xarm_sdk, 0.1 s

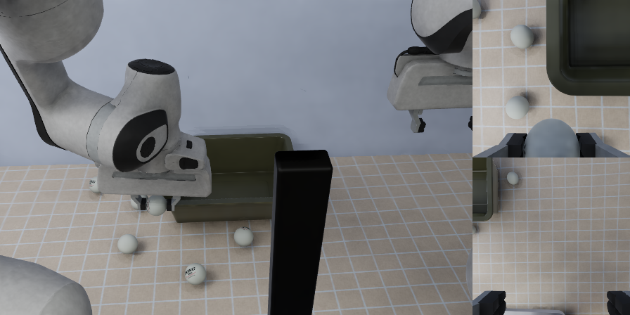R 323 -296 326, -3 0 -100, 1 -100 0, 78. L 377 178 127, 1 8 -100, 0 -100 -8, 39. Camera -244 59 706, 79 -4 -61, -5 -100 0
right.set_servo_cartesian([323.4, -296.0, 325.7, 179.8, 1.5, 0.8])
right.set_gripper_position(850)
left.set_servo_cartesian([376.6, 178.4, 127.0, -175.2, -0.4, -0.1])
left.set_gripper_position(425)

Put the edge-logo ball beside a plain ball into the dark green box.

left.set_servo_cartesian([420.0, 136.3, 142.9, -170.8, 0.1, 0.4])
left.set_gripper_position(417)
